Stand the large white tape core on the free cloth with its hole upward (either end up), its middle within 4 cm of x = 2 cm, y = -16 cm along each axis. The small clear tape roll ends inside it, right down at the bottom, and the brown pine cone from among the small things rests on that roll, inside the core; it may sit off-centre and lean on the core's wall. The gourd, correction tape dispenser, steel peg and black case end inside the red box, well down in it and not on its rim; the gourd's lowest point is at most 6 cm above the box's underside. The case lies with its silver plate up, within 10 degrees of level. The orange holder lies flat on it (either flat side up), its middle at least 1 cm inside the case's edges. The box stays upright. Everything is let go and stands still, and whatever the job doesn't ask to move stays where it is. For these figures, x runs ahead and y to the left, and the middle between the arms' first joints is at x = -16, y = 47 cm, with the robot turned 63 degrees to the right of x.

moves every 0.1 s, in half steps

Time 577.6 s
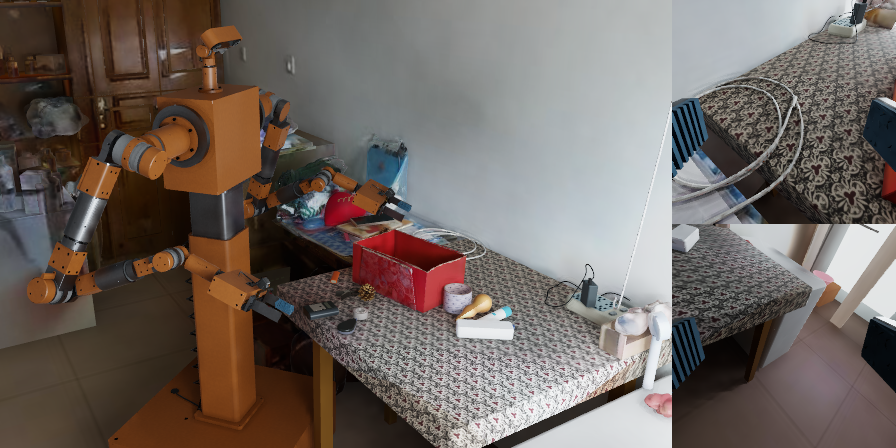C519 R469681603587535467477470407088e330679632 L556681781588537469466502406089e429692832

R504502493e508506503
R516508470497506503500e530518513
R536514445497514503500e563536525
R554518430497516503500e594548536
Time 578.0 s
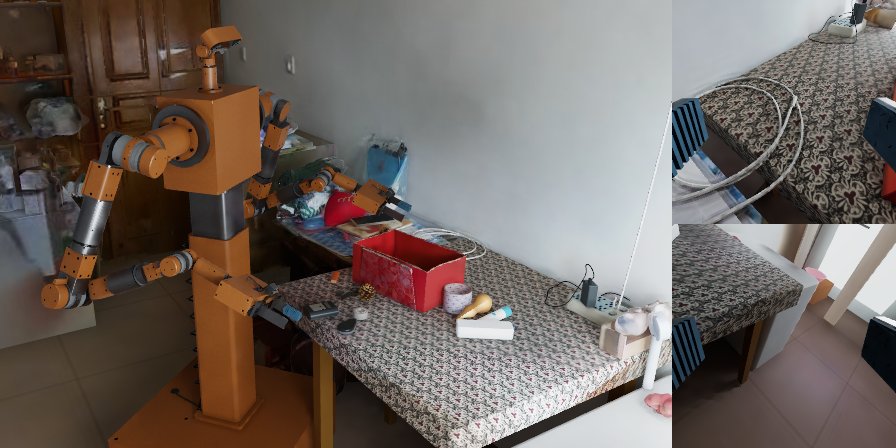C519 R475683595585535461471469409088e340684636 L556681781588537469466502406088e429692832

R570522423500516503500e624552546
R588524430506514503500e652546555
R608526450511510506500e678534561
R630526481517504506500e695514564
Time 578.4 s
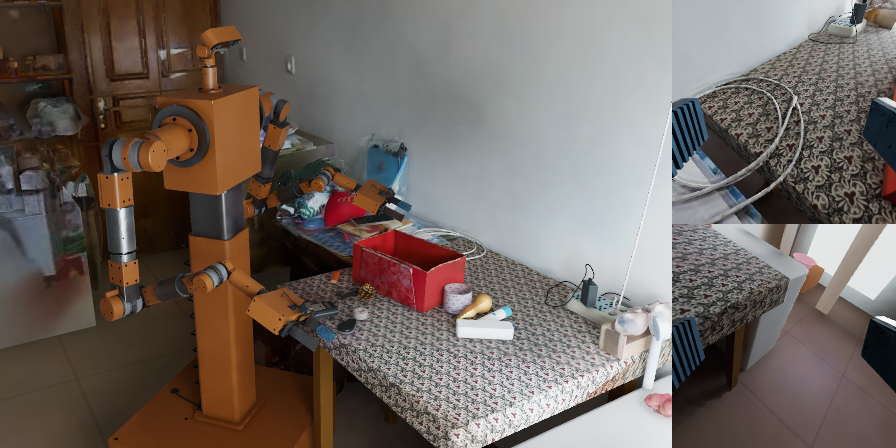C519 R496689582579541455464473411088e374692648 L556681781588537469466502406088e429692832

R654516522521492502500e700490567
R673500565523480500500e697466569
R686476606524472499500e692442569
R687450644521462496500e672422569
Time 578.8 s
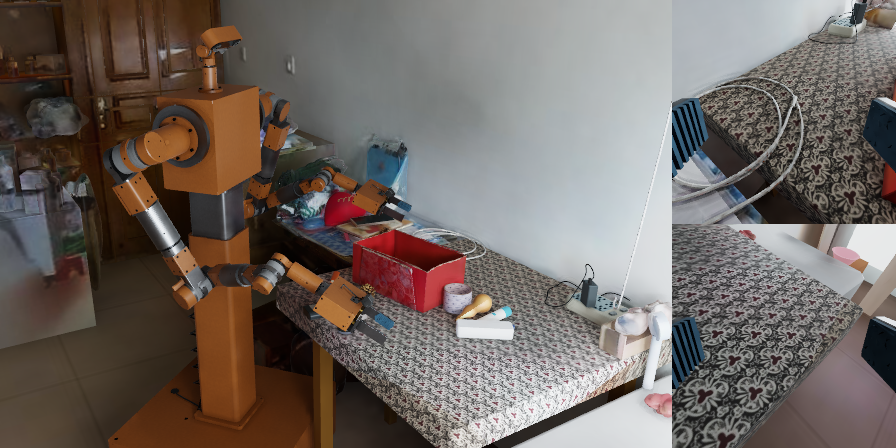C519 R533688599585548476480487403088e414684663 L556681781588537469466502406088e429692832

R675426670516456493500e647410566
R653408686513454490500e620408562
R626400685509454489500e593412554
R591408661504460490500e569424544
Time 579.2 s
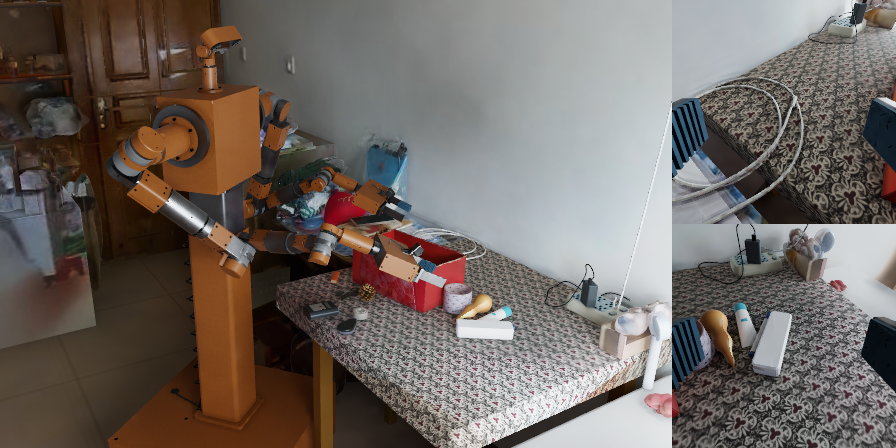C519 R564669638590542510513496401088e438666676 L556681781588537469466502406088e429692832

R558426625503470492500e545442534
R531458574500482494500e524466519
R510486524499492499500e510488504
hold
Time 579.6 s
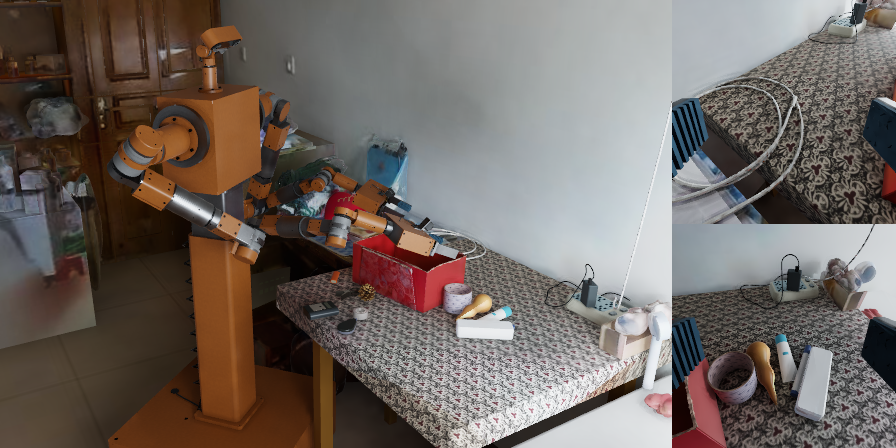C519 R570660653590539521524496403088e443659680 L556681781588537469466502406088e429692832

R497504497
R497504497
R500506497
R500506497
R497504497
R497504497
R497506497
R497506497
R497506497
R499504496
R499504499
hold
R500512492e503500497
R506534475499502507500e510494490
R512564458497502514500e521486482
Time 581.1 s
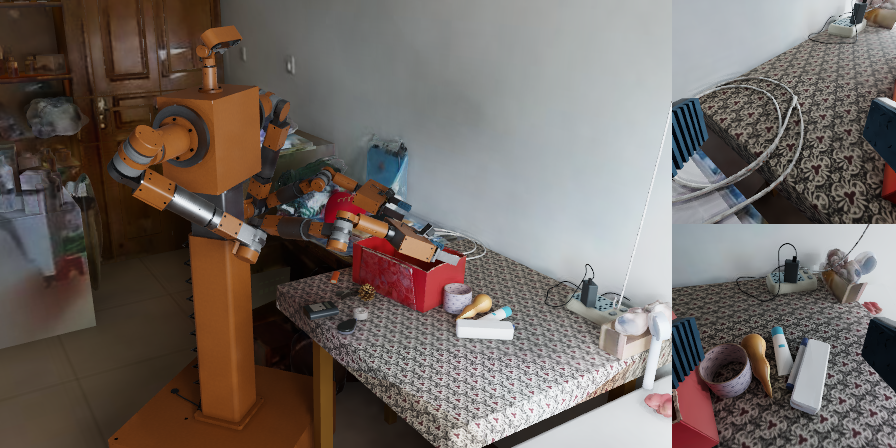C519 R571666649588543520524496403088e445657679 L556681781588537469466502406088e429692832

R515582446496500516500e530480473
R515596446497496517500e536474468
R513602459498492518500e540466464
R514594480501488518500e543462461
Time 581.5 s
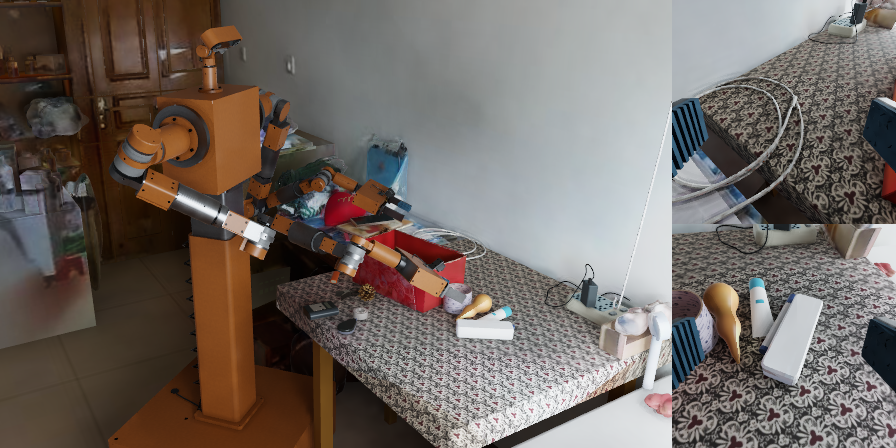C519 R574687640580555522529497404088e453651672 L556681781588537469466502406088e429692832

R516582504503482514500e541458459
R520560526503478509500e540456458
R522536548506474503500e536456459
R525510560507474499500e533458462
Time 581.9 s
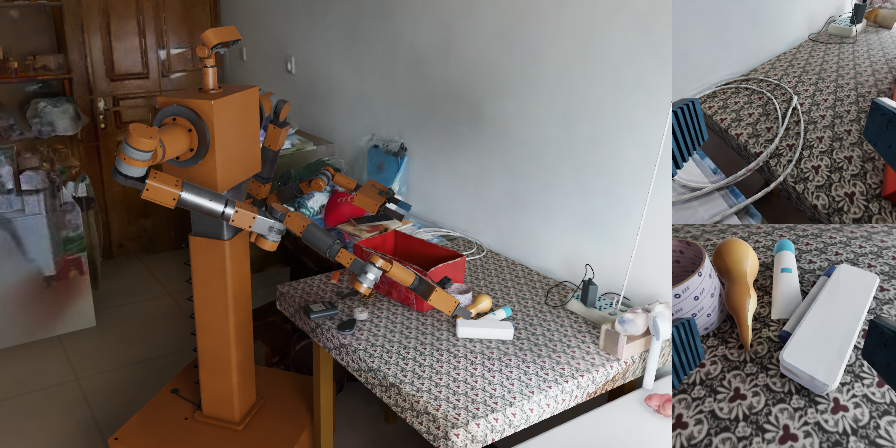C519 R578700648572559537545501411088e461642664 L556681781588537469466502406088e429692832

R526492561506476494500e527462468
R525480557503478492500e520468472
R519476545504484493500e516476479
R511482526503490494500e509486486
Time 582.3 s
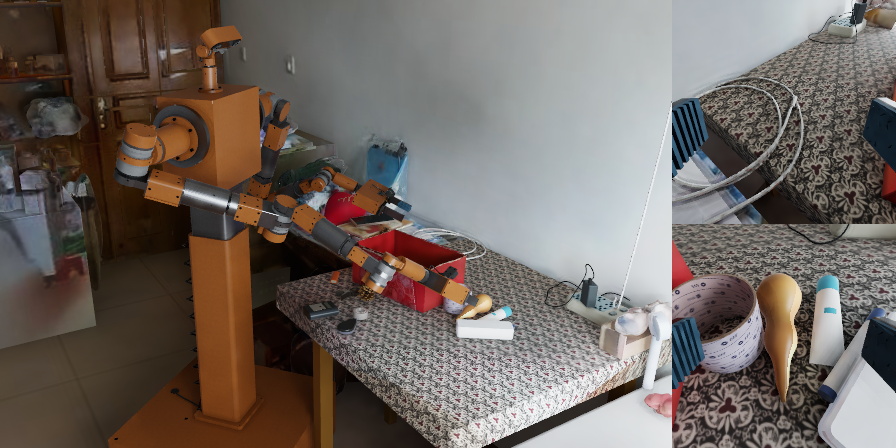C519 R582696659568555548558500418088e465636660 L556681781588537469466502406088e429692832

R504492507e503496492
hold
hold
hold
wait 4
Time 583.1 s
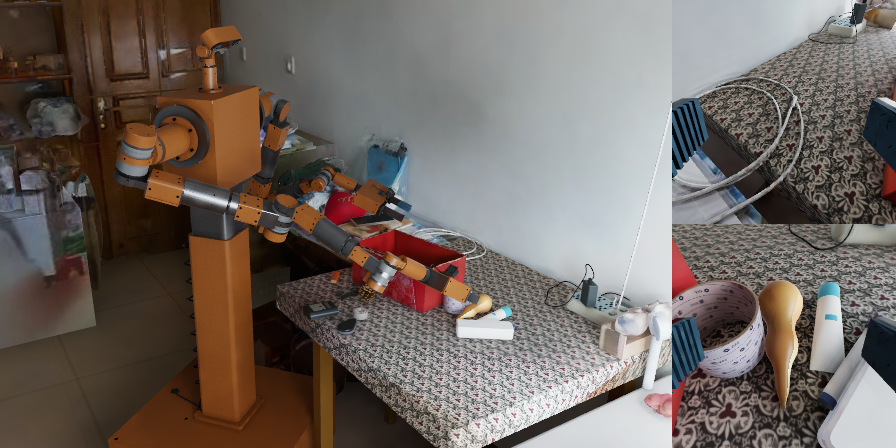C519 R583696659568554549558500419088e465636659 L556681781588537469466502406088e429692832

R500506500500500500484
R500514500500500500484
R500516500500500500477
R500514500500500500484
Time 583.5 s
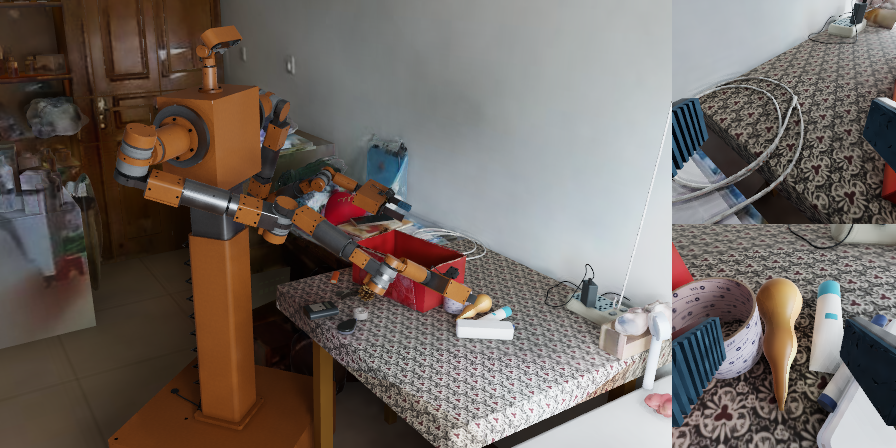C519 R583697659568554549559500419060e465637657 L556681781588537469466502406088e429692832

R500514500500500500477e490524487
R499516501500500500484e489526486
R496520499499500501477
R497516500501500501484
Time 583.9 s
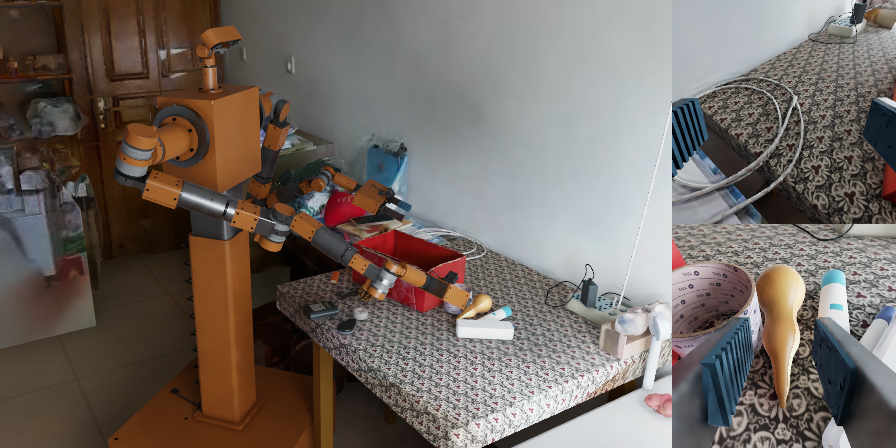C519 R583700660568554549559499419029e463640655 L556681781588537469466502406088e429692832

R500520500501500501493
R500526500
R499526499
R499522499
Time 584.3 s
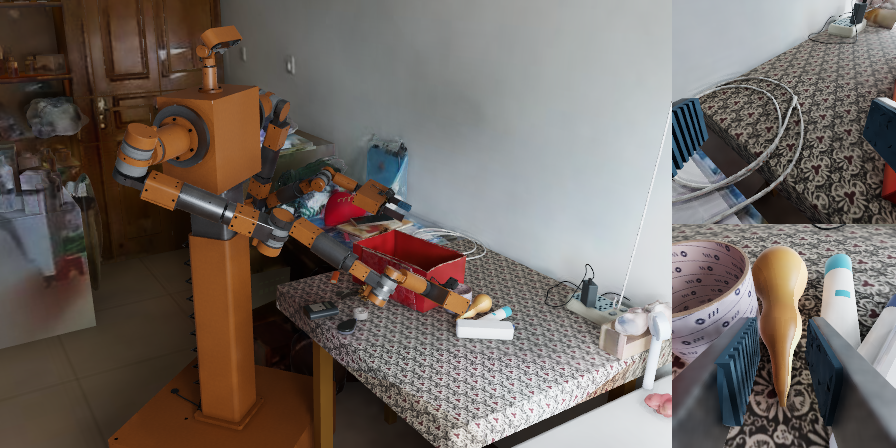C519 R583705660568554549559500419025e463643651 L556681781588537469466502406088e429692832

R499518499
R500518500e490518479
R499518499e490518476
R497518497
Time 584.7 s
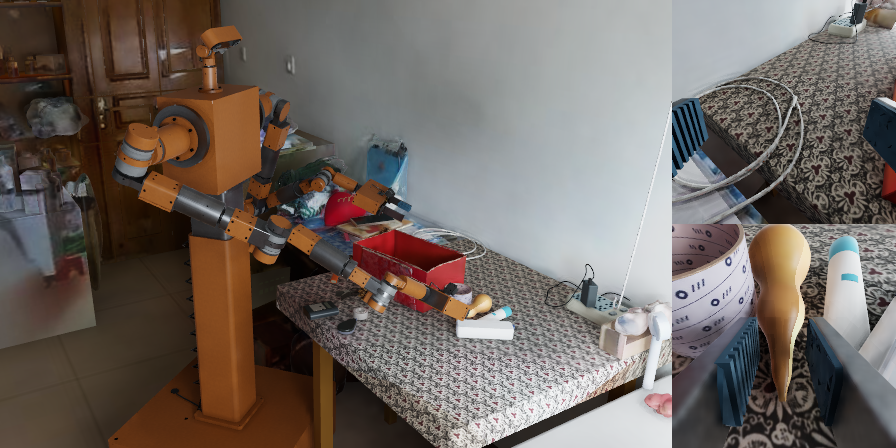C519 R583709660568554549559500419025e461645646 L556681781588537469466502406088e429692832

R499514499
R499510499
R500510500
R500510500
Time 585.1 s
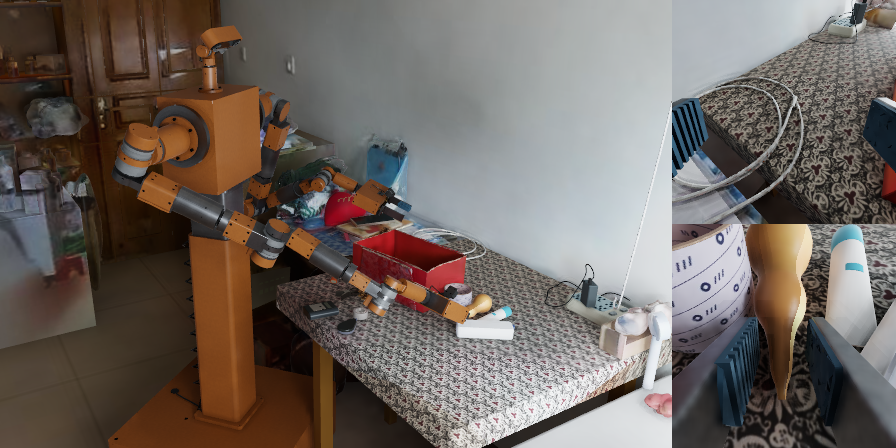C519 R583711660568554549559499419025e461646643 L556681781588537469466502406088e429692832

R499504499
R499500499500500500481
R500500500500500500481
R501500501500500500491
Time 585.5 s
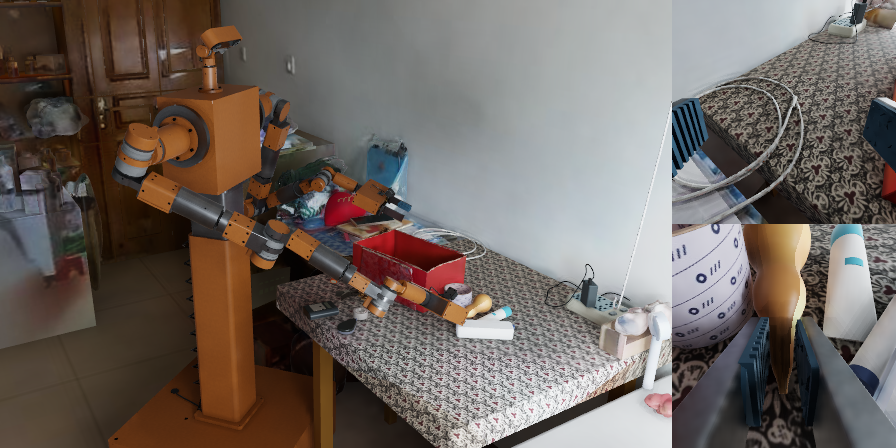C519 R583712659568554549559500419013e460647642 L556681781588537469466502406088e429692832

R501500501500500500494
R499500501500500500494
R499502499500500500494
R500488500
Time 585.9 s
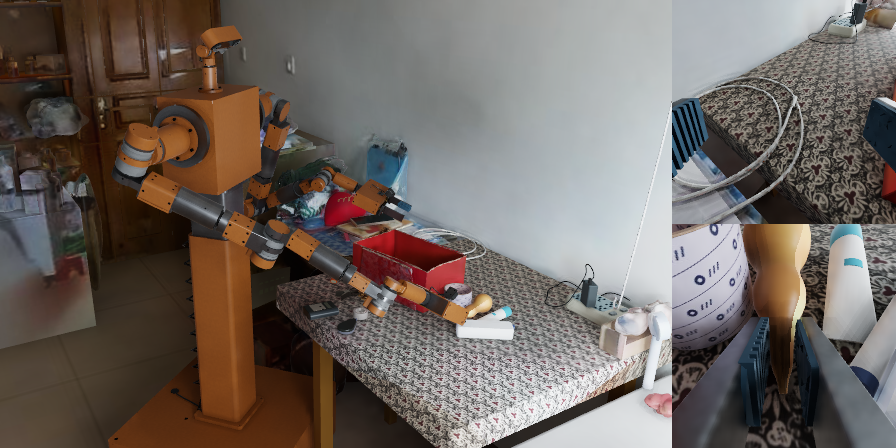C519 R583712659568554549559500419013e460647643 L556681781588537469466502406088e429692832

R500474503
R501474501
R501486501
R501496501
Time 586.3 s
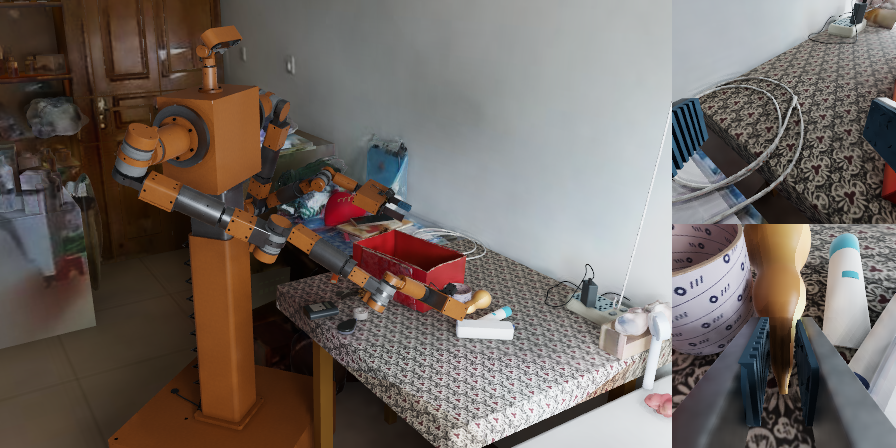C519 R582709659568555549559500419013e461645648 L556681781588537469466502406088e429692832

hold
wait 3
R500490497e501498501
R504466490500496497490e504494501
R507434484499494496490e507488499
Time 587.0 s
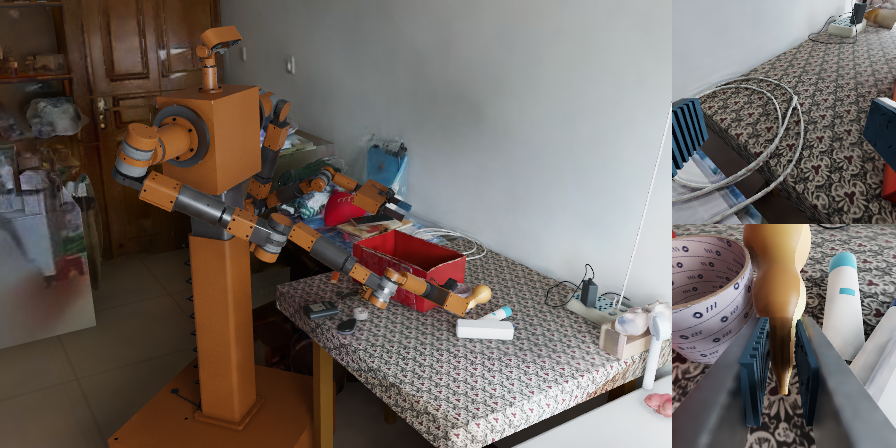C519 R583703659567553551561500421013e462644649 L556681781588537469466502406088e429692832

R509402483499492493490e508486503
R506386489496486490490e510482499
R501378499496484490490e510482496
R497384508496486490490e507486499
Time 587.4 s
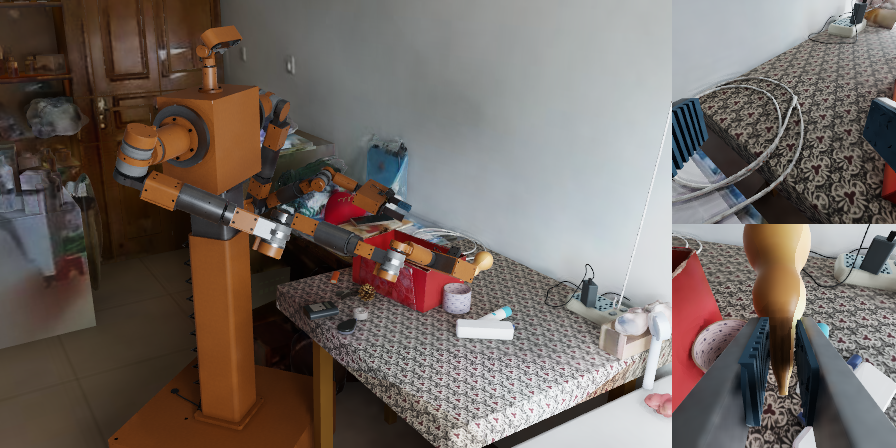C519 R583678658565549558568494427013e464641649 L556681781588537469466502406088e429692832

R494410514494488491490e506490500
R494446511496490496490e504494499
R497482503e503496497
hold
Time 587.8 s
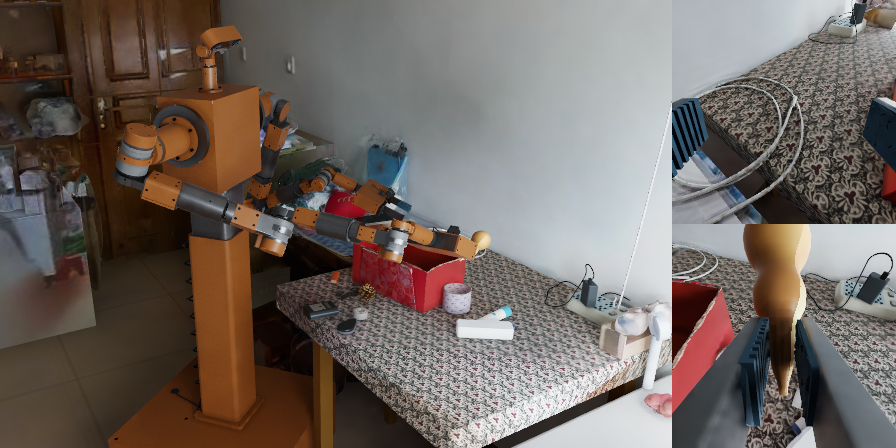C519 R583667660564549560572491431013e465639648 L556681781588537469466502406088e429692832

hold
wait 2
R496502504e497504506
R486506520499498507490e497508514
R471510542497496514490e494510523
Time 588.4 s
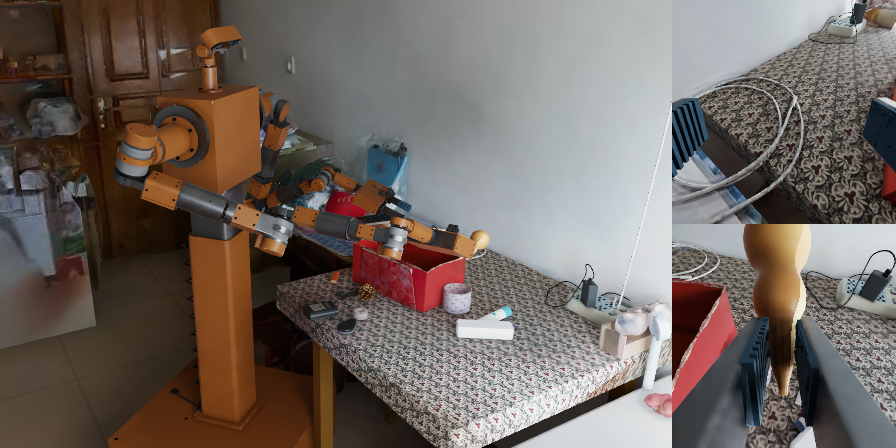C519 R581668662561551560573493432013e464640650 L556681781588537469466502406088e429692832

R457514562494494520490e490516532
R444516577493492524490e487520538
R434514590490492527490e484522544
R424514600488494528490e480524548
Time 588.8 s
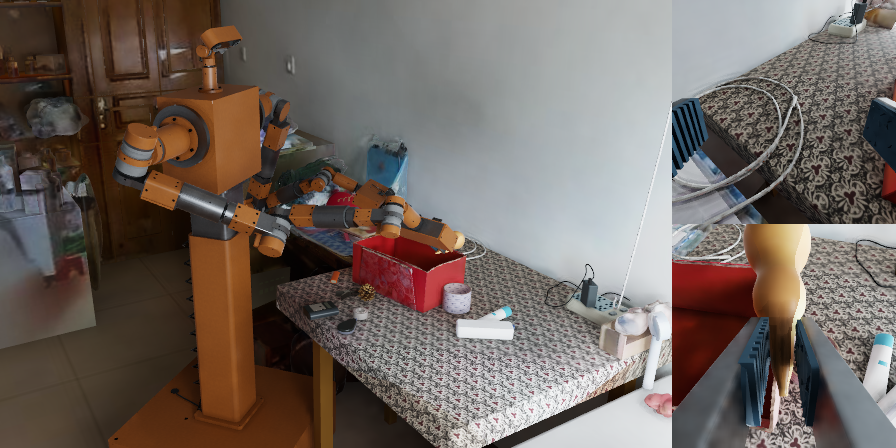C519 R567671680547566559576504436013e461644659 L556681781588537469466502406088e429692832

R416510605487494530490e478524549
R410508605484494527490e477522548
R409506601483496522490e476522546
R409506595483498522490e477520542
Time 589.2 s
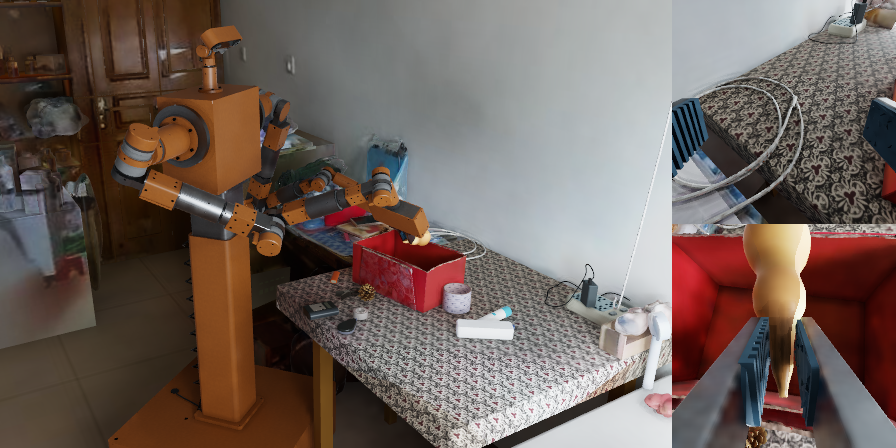C519 R547673702530580552576513437013e456649669 L556681781588537469466502406088e429692832

R415504581484498518490e480514537
R427502566486498514490e481512530
R444502549489500511490e487508521
R469500528493500504490e491506514
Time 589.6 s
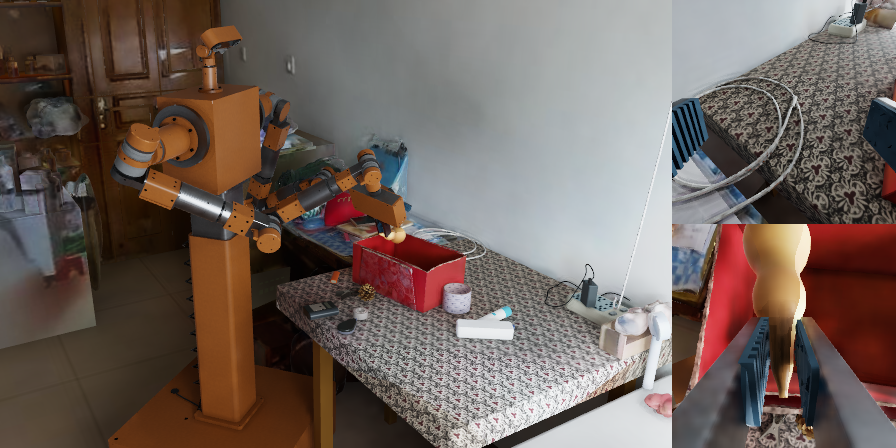C519 R533673715521587544575514436013e453652674 L556681781588537469466502406088e429692832

R489500508e494504506
hold
hold
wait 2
R503510506500500503490e501496501
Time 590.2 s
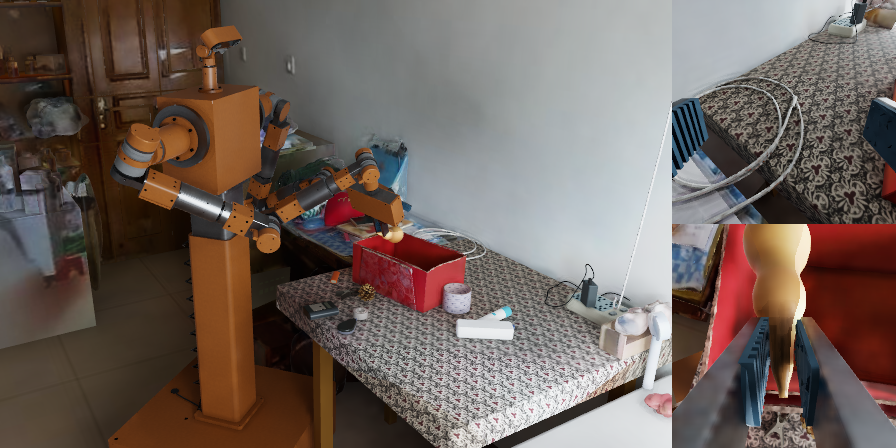C519 R532674716521588543575514436013e453652675 L556681781588537469466502406088e429692832

R507534516496500510490e508488503
R508560526493500516490e513478504
R504572530493500518490e516476507
R496568527491500520490e514476506
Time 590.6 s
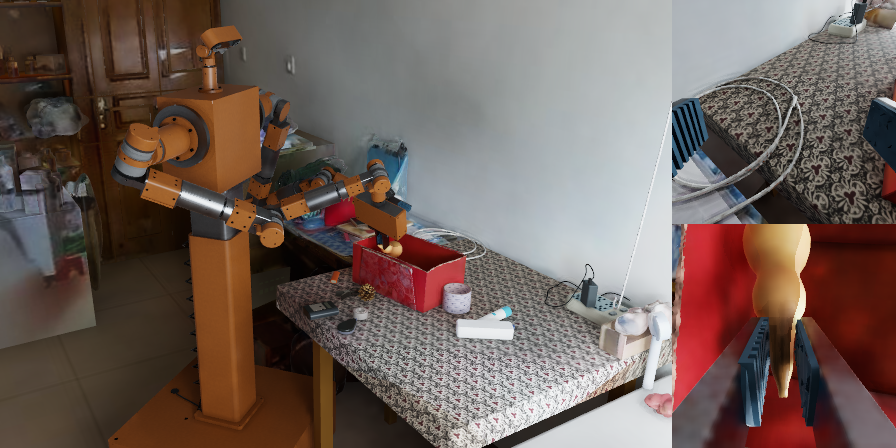C519 R533687721510592539573520435013e454648676 L556681781588537469466502406088e429692832

R494542517493500513490e510482504
R497514506e503494503
hold
hold
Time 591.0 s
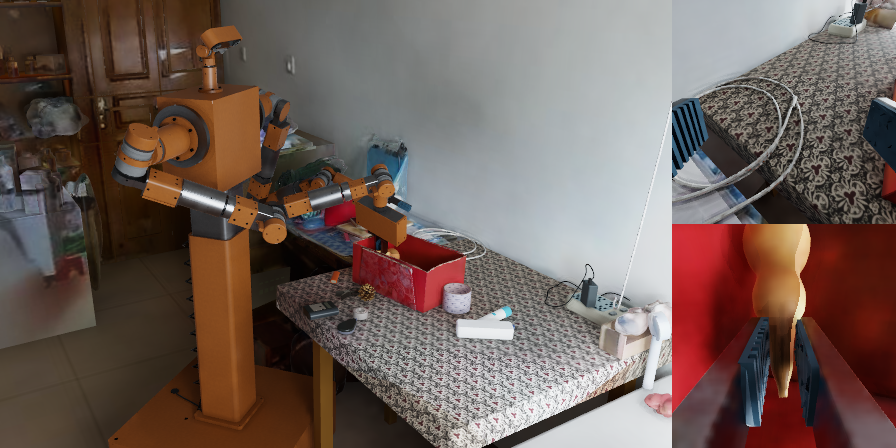C519 R532691723506593537572522434013e456646677 L556681781588537469466502406088e429692832

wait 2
R500510500
R500518500
R500520500
R500518500
